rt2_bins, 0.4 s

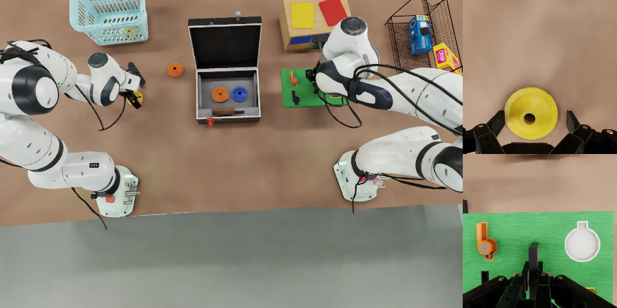R 322 -348 192, 0 0 -100, -3 -100 0, 13. L 381 450 8, 1 -1 -100, -86 -51 0, 89. Camera -156 16 1217, 20 0 -98, -6 -100 -1

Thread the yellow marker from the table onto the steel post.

0 128 128 128 128 128 128 254 128 128 128 128 128 128 11
